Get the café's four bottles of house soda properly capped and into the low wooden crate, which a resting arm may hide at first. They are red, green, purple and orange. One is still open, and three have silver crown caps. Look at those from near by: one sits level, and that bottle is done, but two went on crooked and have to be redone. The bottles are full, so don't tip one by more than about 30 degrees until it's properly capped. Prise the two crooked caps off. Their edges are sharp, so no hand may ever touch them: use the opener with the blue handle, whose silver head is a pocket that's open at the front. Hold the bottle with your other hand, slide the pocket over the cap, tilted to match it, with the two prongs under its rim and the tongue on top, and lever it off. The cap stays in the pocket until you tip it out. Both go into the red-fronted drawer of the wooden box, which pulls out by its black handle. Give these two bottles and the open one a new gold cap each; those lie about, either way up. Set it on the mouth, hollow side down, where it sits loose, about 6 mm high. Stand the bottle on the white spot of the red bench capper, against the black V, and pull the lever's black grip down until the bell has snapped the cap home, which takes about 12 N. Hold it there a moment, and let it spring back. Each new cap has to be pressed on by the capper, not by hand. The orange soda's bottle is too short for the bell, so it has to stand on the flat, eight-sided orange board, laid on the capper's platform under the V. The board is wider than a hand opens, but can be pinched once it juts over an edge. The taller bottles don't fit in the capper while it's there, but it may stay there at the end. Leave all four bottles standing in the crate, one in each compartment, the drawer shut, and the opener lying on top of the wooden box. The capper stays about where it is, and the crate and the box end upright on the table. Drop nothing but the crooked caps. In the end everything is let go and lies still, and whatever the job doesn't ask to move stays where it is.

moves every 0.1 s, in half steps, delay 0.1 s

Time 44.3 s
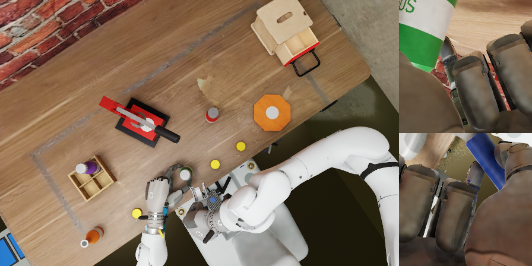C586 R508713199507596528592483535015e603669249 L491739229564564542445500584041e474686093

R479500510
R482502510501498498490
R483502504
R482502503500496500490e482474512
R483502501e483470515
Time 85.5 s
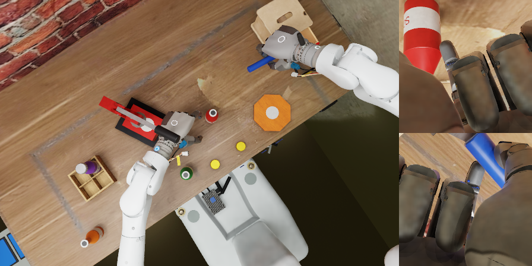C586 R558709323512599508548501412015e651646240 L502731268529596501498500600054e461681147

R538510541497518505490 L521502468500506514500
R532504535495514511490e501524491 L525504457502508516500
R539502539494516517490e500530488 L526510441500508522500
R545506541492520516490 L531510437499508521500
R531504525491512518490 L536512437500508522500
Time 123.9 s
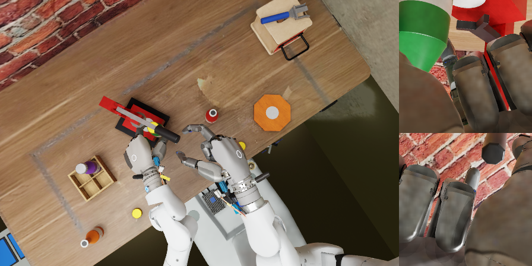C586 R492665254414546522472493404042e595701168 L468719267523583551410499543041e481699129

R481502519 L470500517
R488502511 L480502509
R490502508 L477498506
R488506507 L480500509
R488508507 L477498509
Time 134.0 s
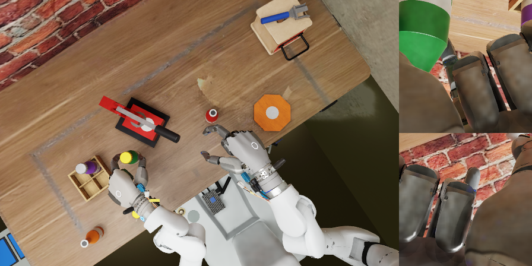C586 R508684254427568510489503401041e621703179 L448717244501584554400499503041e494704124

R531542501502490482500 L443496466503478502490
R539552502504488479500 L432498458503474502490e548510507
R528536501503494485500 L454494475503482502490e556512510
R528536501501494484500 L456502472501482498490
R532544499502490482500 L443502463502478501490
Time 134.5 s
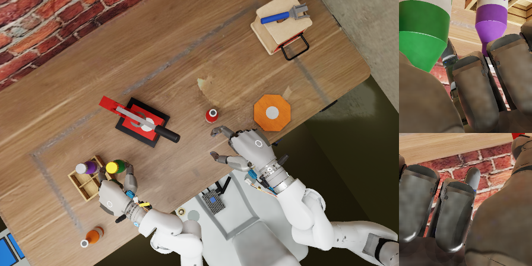C586 R514693254436577506497506400041e631700183 L438719236492584553401499487041e502706126

R538552501502488478500 L430498457503474502490e537504519
R528536501501494484500 L452494474503482502490e546504520
R529538502504492483500 L460500474502484501490
R536552499504488476500 L453500470502482501490
R539554499502490478500 L454494472501484503490e533500523
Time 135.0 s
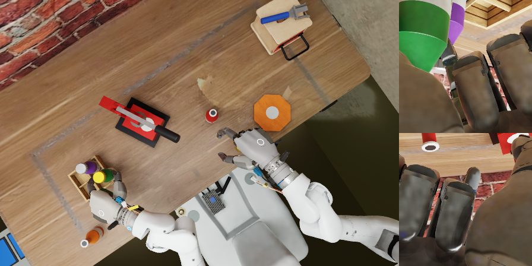C586 R520703253448586502507507401041e641696187 L427722229484584551404499471041e509706129

R538556501502490478505 L464488482502488504490e540500526
R543562499503486473505 L470496483504490500490
R540556500504488476500 L472498480502490501490
R541554503502490478500 L479490489501492503490
R543562499502488475500 L484486495e522498517
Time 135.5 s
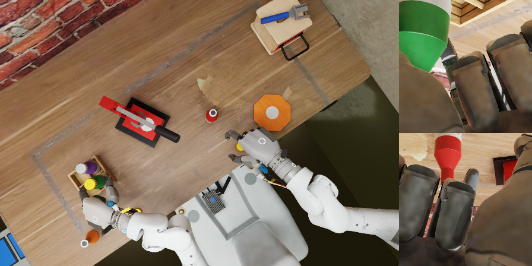C586 R529716253465594500519507402044e650690192 L420723224479584550407499463041e514706133

R540558500502488478500 L485486497e525498516
R540558500504488476500 L489490495
R542558498502488475500 L490490494
R539554499502490478500 L492488497
R525532502501494487500 L494488498
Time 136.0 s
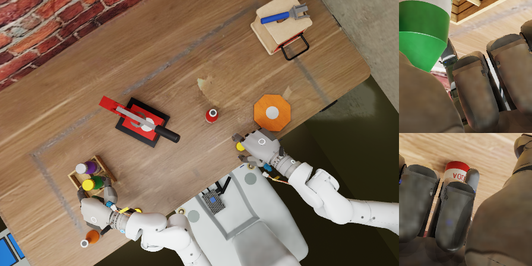C586 R537729252484599499531504405045e656684196 L419723224479584549408499462041e516706135

R521528501500496488500 L494488498
R521528501500494488500 L494488498
R521530501502494489500 L494488498
R518524502501496491500 L494488498
R516520501501496491500 L494490498
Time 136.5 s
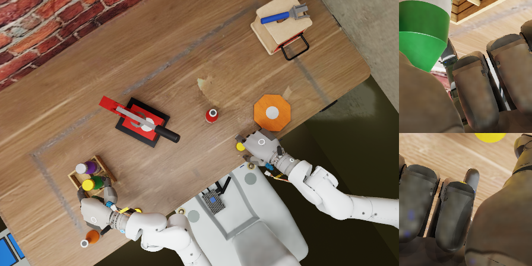C586 R542736252493600499535502407045e658681199 L419723224479584550408499462041e516706135

R513518501503496492500 L496492500
R512516500502498494500 L498494499
R512516500500498496500 L498496499
R512516500500498493500 L497496501
R512514500499498494500
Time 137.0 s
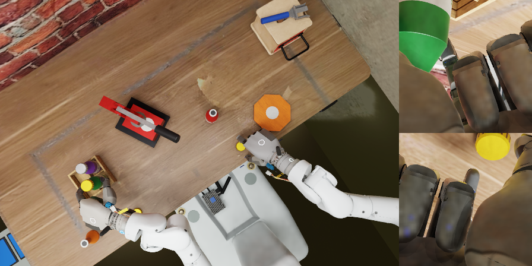C586 R544739252498600500538501407045e659680200 L419722224478584550408498462041e516706135

R506506502
R502502504
R503502502
R503502502
R503502502
hold
R503502502
hold
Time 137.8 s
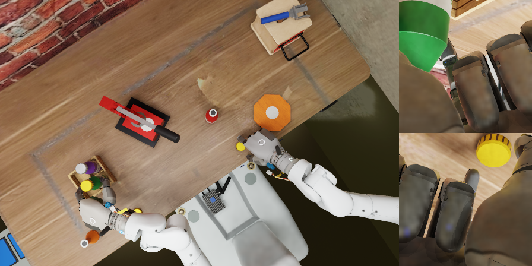C586 R545740252499600500539500408045e659679200 L418721224478584550408498461041e516706135

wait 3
L497504501498500496490
L493508500496500495490
L491508499496498495490
L495514497
L498516499
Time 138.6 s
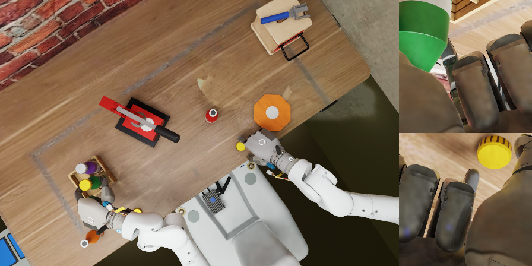C586 R545741252499600500539500408045e659679200 L417722224480585549408500461041e515706136

L501516498
L504516498
L507516497
L509516497
L509516497
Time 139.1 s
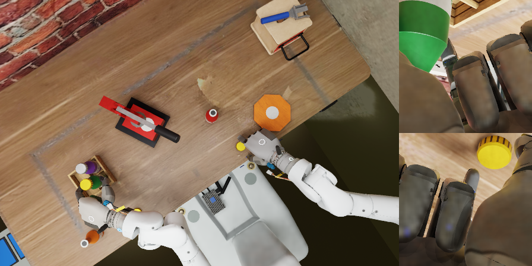C586 R545741252499600500539500408045e659679200 L417724224480585549408500461041e515706136

L508518498
L506522499
L506518499
L502516497
L501518498
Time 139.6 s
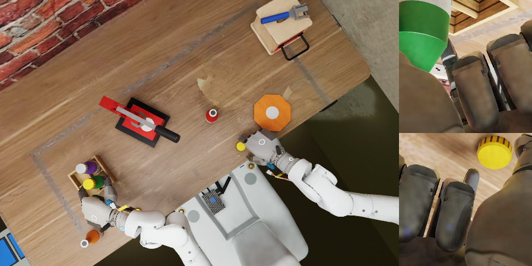C586 R545741252499600500539500408045e659679200 L418727224480585549408500461041e517706136

L502516497
L502518497
L501520498
L502518497
L502516497
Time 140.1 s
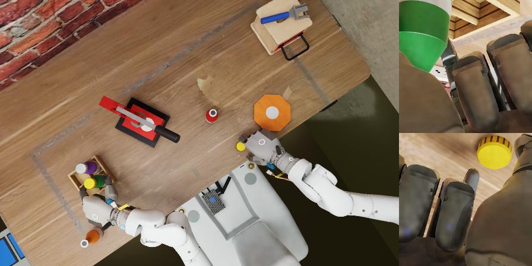C586 R545741252499600500539500408045e659679200 L418730224480585549408500461041e517706136

L502518497
L504516498
L502514497
L502512497
L502514497
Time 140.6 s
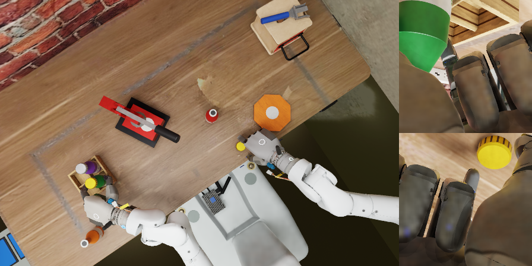C586 R545741252499600500539500408045e659679200 L418732224480585549408500461041e518706135

L504514498
L504514498
L504514498
L502510497e493502493
L502508497e492502495
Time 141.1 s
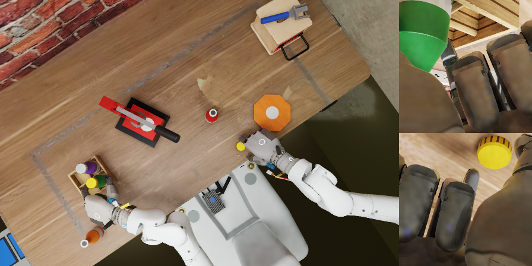C586 R545741252499600500539500408045e659679200 L418733224480585549408500461041e518706135

L502508497
L504508498
L504508498
L504508498
L504508498
L504506498
L503506499
L503506499
L500500500
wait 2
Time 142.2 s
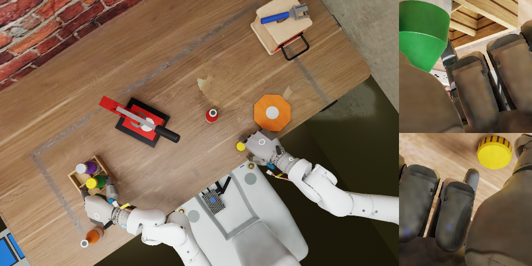C586 R545741252499600500539500408045e659679200 L418733224480585548408500461041e517706135

hold
hold
L500502500502500501521
L500504500502500501521
L501504498500500500513
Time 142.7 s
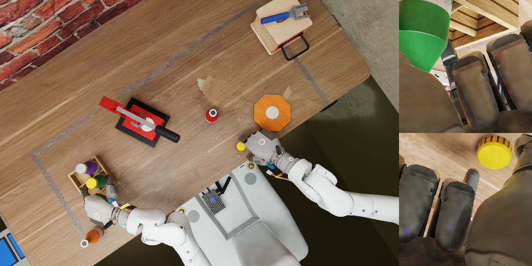C586 R545741252499600500539500408045e659679200 L418733224480585549408500461049e517706134

hold
L506494483
L513484465
L517472456
L520466458
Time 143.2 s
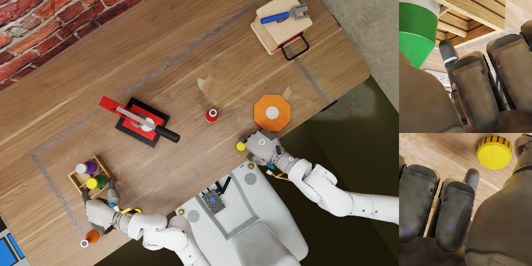C586 R545741252499600500539500408045e659679200 L419732220480585548408501461056e518706131

L519454460
L519444460
L512460477e516500486
L506484494e517498499
hold
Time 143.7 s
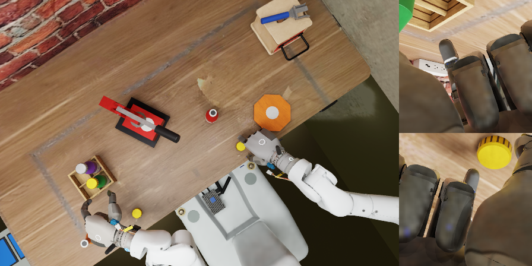C586 R545741252499600500539500408045e659679200 L423723211480585548408500461056e520707124

L498496496
L498496499
hold
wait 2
R488512507
R475526513
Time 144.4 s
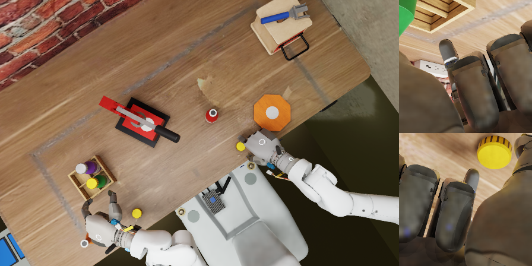C586 R545741252500600500539500408045e659680200 L423723211480585548408501461056e521707124

R476532511
R486528507
R493516503502500501460
R496506500502500501460
R497500498500500500471
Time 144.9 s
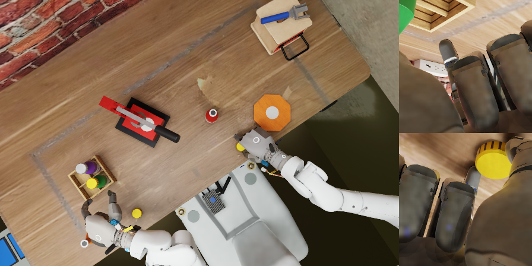C586 R542747254500600500539500408032e656683201 L423723211480585549408501461056e521707124

R498500499500500500471
R498500499500500500471
R498484499
R498466499
R496450502
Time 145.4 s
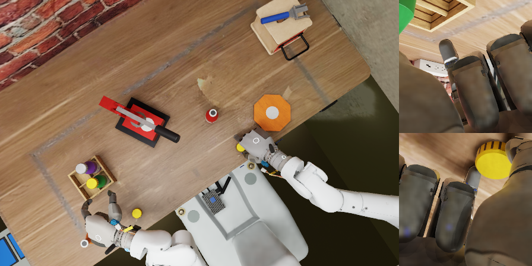C586 R543746253500600500539500408032e656683201 L423723211480585549408500461056e521707124

R497448505
R497466505
R495484504
R496494502
R496494502
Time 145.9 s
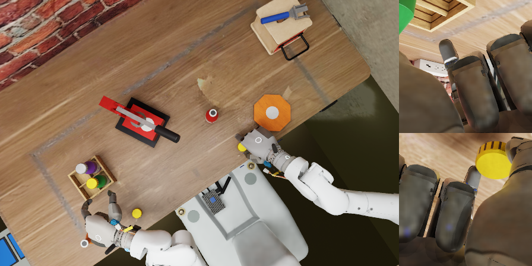C586 R542739253500600500539500408032e656681203 L423723211480585549408500461056e521707124

R497496501
R497496501
R497496501
R497496501
R497496501
R497496501
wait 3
R475472517500486500490
R452448533500470500490
R443428559503464502490
R444426564504464500490
R443428563504466500490
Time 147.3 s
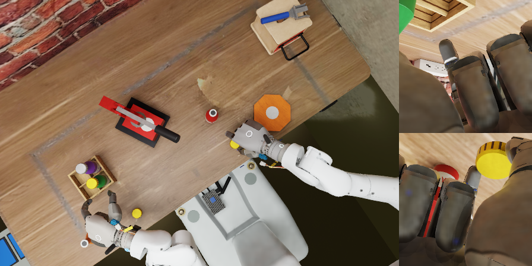C586 R534730257500600498557498418032e653678214 L423723211480585549408500461056e521707124

R440426564506466502490
R439426561503464502490
R439426558503464502490
R460448543503480502490
R480472523503494502490
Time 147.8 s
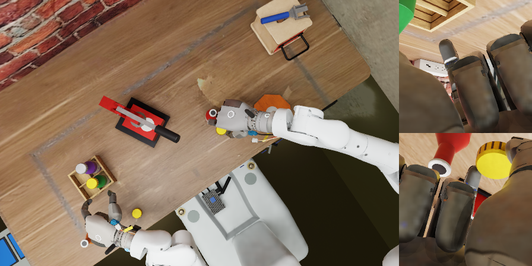C586 R521715269500600499579500438032e642674232 L423723211480585549408500461056e521707124

R496496502
hold
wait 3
R493502519
R486502536
R488498533
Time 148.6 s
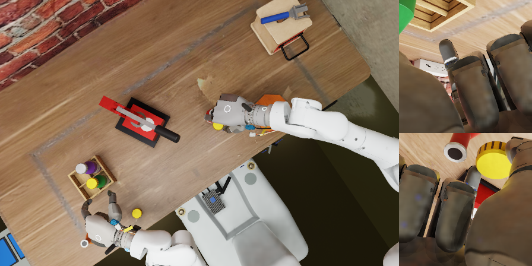C586 R518714272500600500580500440032e638673235 L423723211480585549408500461056e521707124

R488496526
R489498524
R489500524
R491498521503500499490
R492498516
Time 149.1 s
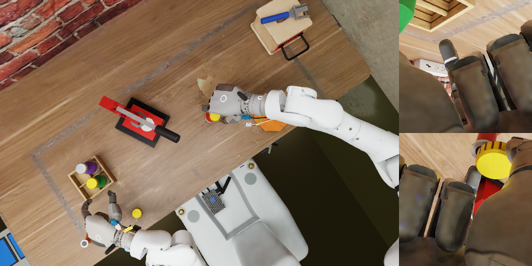C586 R516714279500600500580500440032e634673238 L423723211480585549408500461056e521707124

R494502513
R497508512
R497512508
R500512504
R499506502
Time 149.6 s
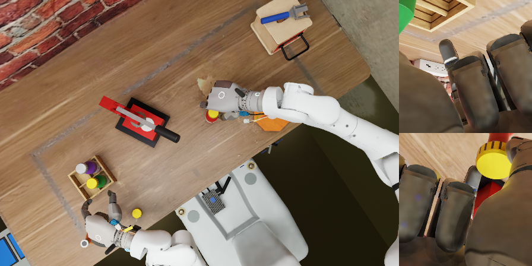C586 R515715281500600501580501440032e633673239 L423723211480585549408500461056e521707124

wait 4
R500504500
R500508500
R500508500
R501510498
R501508498
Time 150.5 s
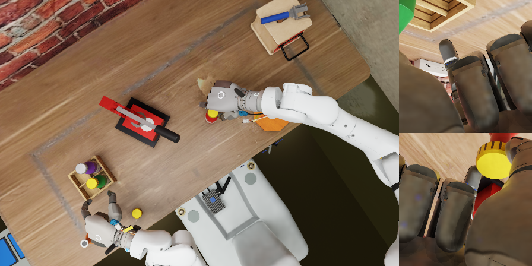C586 R515716282500600501580501440032e632673239 L423723211480585549408500461056e521707124

R501510498
R501506498
R501504498
R503504499
R503504499
R503504499
R503504499
R503504499
R501504498
R501504498
R503504499
R503504499
R501504498500500500521 L528498511500508500500
R501502498500500500521 L555496521502518501500
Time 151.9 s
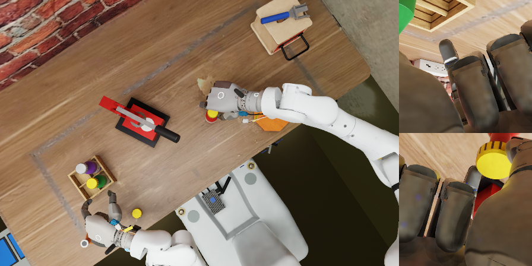C586 R515717282499600501580501440032e632673239 L424723211480585549408500461056e522707124

R503502499498500499517 L573494530503524499500
R502498501 L549496520503516499500
R499496502 L550496523503514499500
R497494501 L559494526503518499500
R497494501 L575494532503524499500
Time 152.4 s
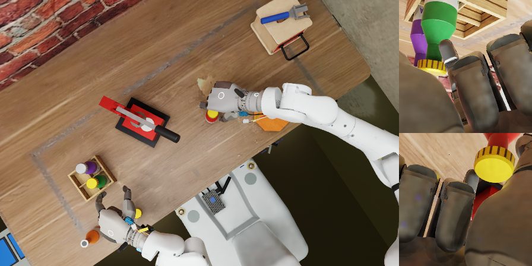C586 R515718281500600500580500440047e633673239 L437722217487584553403501475056e525706117

R498496499 L551496521500516500500
R500480500 L550496523501516498505
R502466501502502501500 L559492531503520499505
R500452504 L571494534503524499500
R500464504 L550496523503516499500
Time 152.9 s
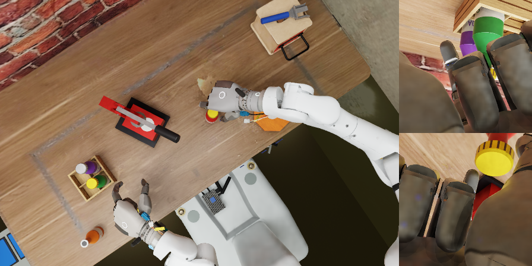C586 R516714281500600500579500439047e633673239 L451720223497583556400502492060e527705112

R510466511497508508500 L546496525503516499500
R521462519494516513500 L555494533503522499500
R529462521494520513500 L567492541503526499500
R522478510497512508500 L546494525503516499500
R517486506496512509500 L546494528503518499500
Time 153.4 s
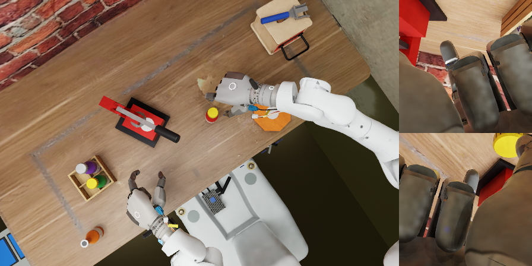C586 R519706285493600498573504432047e638672237 L464719231507582557400502508060e526705108

R517484506495518511500 L554494537503522499500
R521482511492522512500 L564492544503526499500
R514490504495514508500 L542494532502518501500
R512490503496514509500 L540496530502518501500
R512486503495518511500 L551496540503524499500
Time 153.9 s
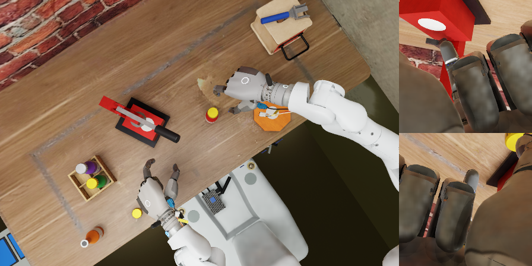C586 R523702287484599495562506422047e643673232 L475717238517580557403502525060e524705108

R516484505494520513500 L561494549503528499500
R509492501495512508500 L535496530502516501500
R511492502495514508500 L534496532502516501505
R513486506495520511500 L548496540503524499505
R515482507496522514500 L557492548503528499500
